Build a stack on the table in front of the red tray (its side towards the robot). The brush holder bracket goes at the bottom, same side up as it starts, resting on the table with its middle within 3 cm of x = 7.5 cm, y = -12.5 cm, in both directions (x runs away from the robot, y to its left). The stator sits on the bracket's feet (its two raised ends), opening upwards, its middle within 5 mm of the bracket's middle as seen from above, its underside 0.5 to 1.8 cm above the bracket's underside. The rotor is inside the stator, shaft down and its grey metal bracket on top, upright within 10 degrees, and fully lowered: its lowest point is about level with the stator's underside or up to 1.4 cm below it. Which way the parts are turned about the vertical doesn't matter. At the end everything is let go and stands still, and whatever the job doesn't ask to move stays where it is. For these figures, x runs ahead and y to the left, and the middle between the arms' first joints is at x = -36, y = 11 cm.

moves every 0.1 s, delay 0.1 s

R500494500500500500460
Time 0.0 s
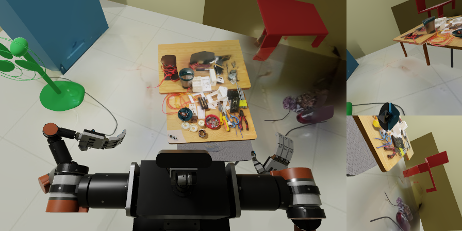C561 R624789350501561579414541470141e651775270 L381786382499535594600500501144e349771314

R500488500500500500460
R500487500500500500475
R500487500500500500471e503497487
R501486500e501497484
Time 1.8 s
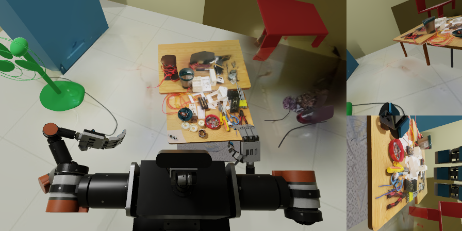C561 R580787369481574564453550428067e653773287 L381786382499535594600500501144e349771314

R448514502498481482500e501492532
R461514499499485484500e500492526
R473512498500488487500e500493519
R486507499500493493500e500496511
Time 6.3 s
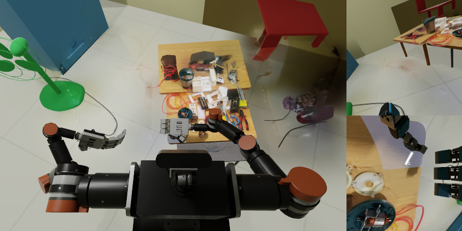C561 R493814389503595530580516442067e587744340 L381786382499535594600500501144e349771314

R499508499e490505492
R499506499
R500508500
R500508500
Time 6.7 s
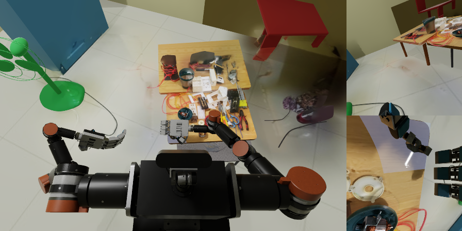C561 R493817388503595530579516441067e581748336 L381786382499535594600500501144e349771314

R502507501
R501506502501499499493
R498505503501500500493
R499503502500500500485
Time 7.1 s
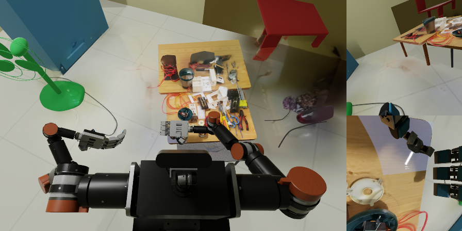C561 R492819389503595531579517441062e579749335 L381786382499535594600500501144e349771314

R502502500500499499486
hold
hold
hold
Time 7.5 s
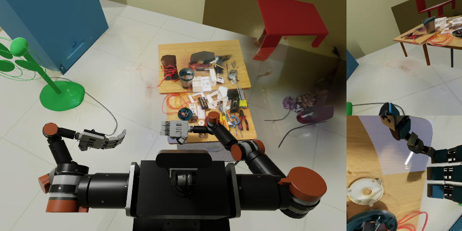C561 R492820389503595531579516441048e579749335 L381786382499535594600500501144e349771314

hold
R500495500
R500490500
R499486500e497502494
R498483500e498501494
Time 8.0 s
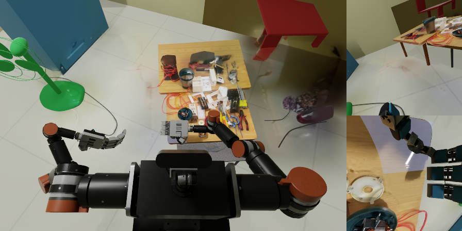C561 R493818389504595531580516442048e581746338 L381786382499535594600500501144e349771314

R498486499e528484522
R498483499
R500483501
R500489500
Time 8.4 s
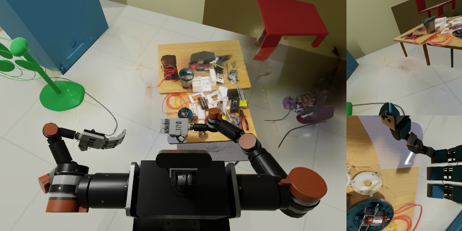C561 R492811389503595531579516441047e589741343 L381786382499535594600500501144e349771314

R500487500
R500486501
R500486501
R500486500
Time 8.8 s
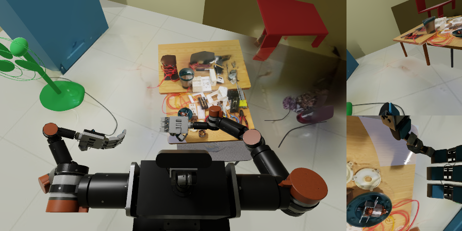C561 R492806389503595531579516442047e593737346 L381786382499535594600500501144e349771314

R500485500
R500490500
R499496500
hold
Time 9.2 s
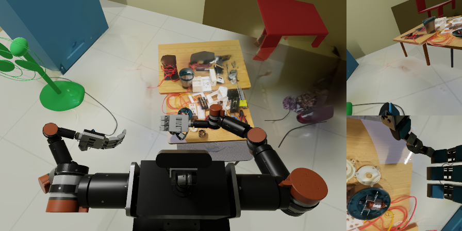C561 R492801389503595531579516441047e597737347 L381786382499535594600500501144e349771314

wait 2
Re501501500
R501500499500500501500e503502500
R501501497500501503500e506504500
R502501496500502504500e509507499
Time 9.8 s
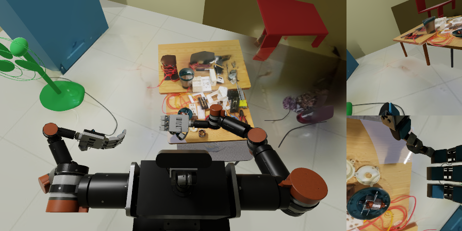C561 R492801389502595531579518441047e598737347 L381786382499535594600500501144e349771314

R503500495499502505500e513510499
R504500495499503506500e515512498
R506499495500504507500e518513497
R508499495499505508500e520514496
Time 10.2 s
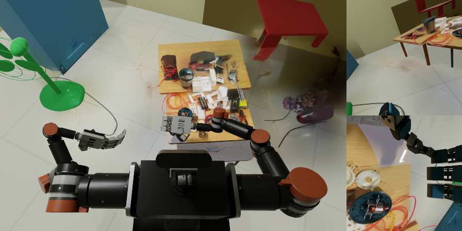C561 R493801387495595531575524438047e603742347 L381786382499535594600500501144e349771314

R510498497499506508500e522516494
R513498498500508507500e524517493
R517497500499509507500e526517491
R521498501498510507500e527517489
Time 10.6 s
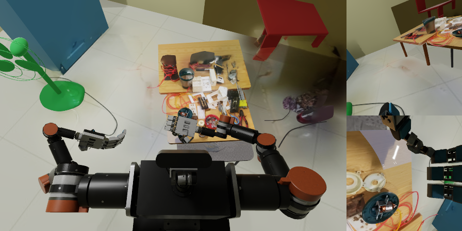C561 R498800386488594533565533431047e613748344 L381786382499535594600500501144e349771314

R524498504499512506500e528517488
R528500504499512504500e528516486
R532501505499513503500e529515484
R536503506498514502500e529514482
